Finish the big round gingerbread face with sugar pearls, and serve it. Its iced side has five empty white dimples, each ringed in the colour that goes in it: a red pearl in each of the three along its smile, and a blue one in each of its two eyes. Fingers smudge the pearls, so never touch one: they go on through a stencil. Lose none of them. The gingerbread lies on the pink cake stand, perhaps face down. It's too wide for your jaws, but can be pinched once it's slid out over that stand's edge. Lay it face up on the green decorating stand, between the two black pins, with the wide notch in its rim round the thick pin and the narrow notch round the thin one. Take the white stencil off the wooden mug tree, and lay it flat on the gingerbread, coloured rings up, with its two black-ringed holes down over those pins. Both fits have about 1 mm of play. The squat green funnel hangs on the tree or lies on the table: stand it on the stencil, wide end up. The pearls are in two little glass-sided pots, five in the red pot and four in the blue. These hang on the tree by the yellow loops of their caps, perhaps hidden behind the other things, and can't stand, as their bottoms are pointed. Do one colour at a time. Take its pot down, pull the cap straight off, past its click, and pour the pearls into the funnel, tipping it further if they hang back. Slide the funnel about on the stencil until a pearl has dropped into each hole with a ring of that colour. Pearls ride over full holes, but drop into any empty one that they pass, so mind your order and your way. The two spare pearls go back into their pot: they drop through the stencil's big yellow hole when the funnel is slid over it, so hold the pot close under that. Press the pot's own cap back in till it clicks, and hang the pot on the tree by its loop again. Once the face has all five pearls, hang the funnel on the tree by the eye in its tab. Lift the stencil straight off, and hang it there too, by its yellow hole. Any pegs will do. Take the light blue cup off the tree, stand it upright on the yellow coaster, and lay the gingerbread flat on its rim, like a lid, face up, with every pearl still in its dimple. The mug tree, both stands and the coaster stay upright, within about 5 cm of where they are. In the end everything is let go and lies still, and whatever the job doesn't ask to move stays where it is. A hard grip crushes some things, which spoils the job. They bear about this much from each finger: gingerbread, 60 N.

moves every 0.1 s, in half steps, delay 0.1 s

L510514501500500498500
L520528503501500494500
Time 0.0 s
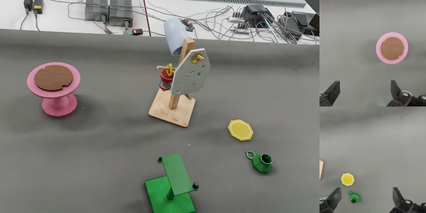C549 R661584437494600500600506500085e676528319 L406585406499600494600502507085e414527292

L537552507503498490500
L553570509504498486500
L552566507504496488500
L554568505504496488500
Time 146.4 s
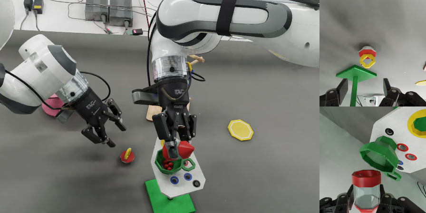C549 R532631327519549415576548544040e615561331 L494671362567568472538501593062e424535308

R517504494515498536490
R525504495519496541490
R531506494521496543490
R537508495524494546490
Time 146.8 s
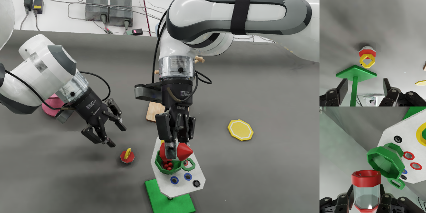C549 R530632326507557418567558546040e621552326 L494671362567568472538501593062e424535308

R541510495526494546490
R541510493528494548490
R541510493528494550490
R539506493529492554490
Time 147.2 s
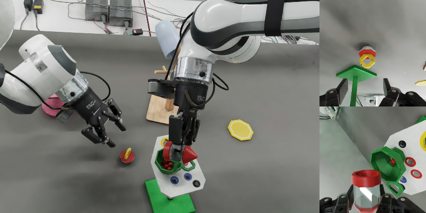C549 R531633325493564423554567551040e630543321 L494671362567568472538501593062e424535308

R535504493529494556490
R528496489528494562490
R522492487528496566490
R516488486529496568490
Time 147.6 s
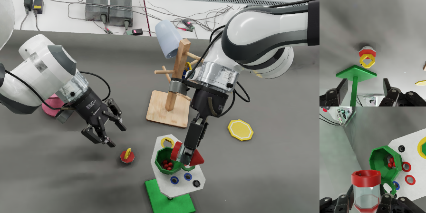C549 R536635326473570434532571563040e646533315 L494671362567568472538501593062e424535308

R514484488531496571490
R511482489531496573490
R511478491533496573490
R511476491535496573490 L508490489503498506500
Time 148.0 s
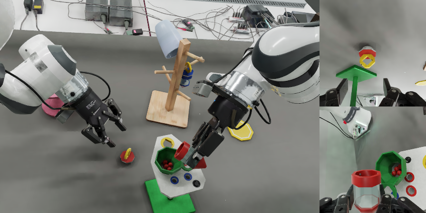C549 R537634325451566443510569571040e658529312 L494671362567568472538501593062e424535308

R511474491535496571490 L515482480506496515500
R509470491537496571490 L529466459510494530500
R507468493537496571490 L542450439513490542500
R507464495537496573490 L547426419520488551507
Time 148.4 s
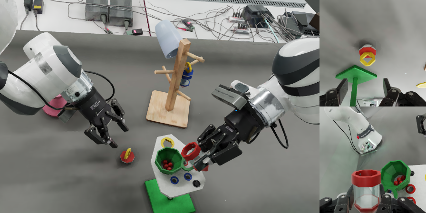C549 R539633324429551452487557581040e666527309 L495670361564572473538501593062e425533305

R506462497537496573490 L544408409525486556507
R514458514535494573490 L534396406529486554518
R524456535533496573490 L526392409532486551512
R540462580525494558490 L535400420528484548515
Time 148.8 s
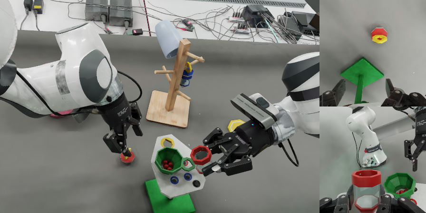C549 R542631322414528458467532589040e669527310 L506657347539591484535501594075e427526280

R552472614518492545490 L549410430524482548505
R547500635514488532490 L572428443514480544500
R540528638513484522490 L594440458506478543500
R510574626512482516490 L596462478500480534500
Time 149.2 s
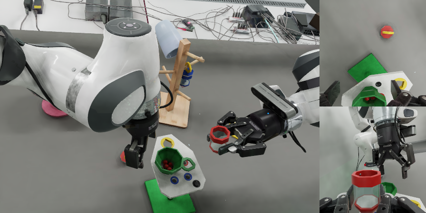C549 R552627337409510459461518590040e668528314 L513643335514599500529496596085e426525261

R484612611513482512490 L592484492495482526500
R460644592511480508490 L572520503488486513500
R449664580511478506490 L551546509485490504500
R442668573509478507490 L535544511484494500500
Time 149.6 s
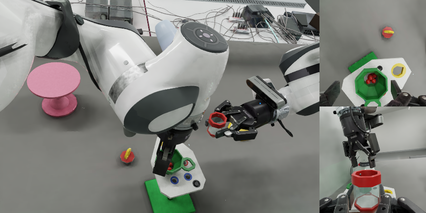C549 R553638353410506457458513590040e651535327 L522639331499600505523495597085e430526266

R438662571509480509490 L527530510488494498500
R422648554506484513490 L529512508493496495500
R406634538506490517490 L529502506497496496500
R385602501505494521490 L528500506497496496500
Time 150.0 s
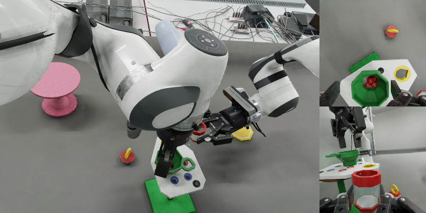C549 R546661362412506452453509588040e630552340 L523644332498600501522500598085e432526273

R371574469507496523490 L528500506497496496500
R381542452505498521490 L524502505497496496500
R396524450506498519490e446554485 L518506504
R429508458506500513490e459530472 L510506503
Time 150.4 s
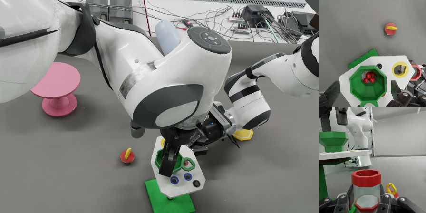C549 R531672358412500452452505588040e620565344 L525643332499600500521500598085e432526274

R453496462507498509490 L504506501
R476486465507498507490
R492480471505498507490
R500480482505500505490 L498496498
